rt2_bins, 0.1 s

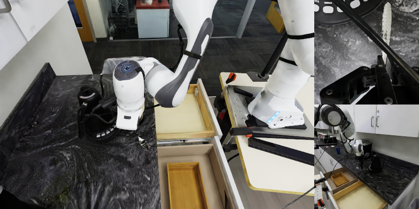R 581 146 255, 8 -10 -99, -72 -69 2, 8. Camera 451 528 847, 5 -67 -74, -100 -8 0

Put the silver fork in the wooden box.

0 128 128 131 128 128 128 255
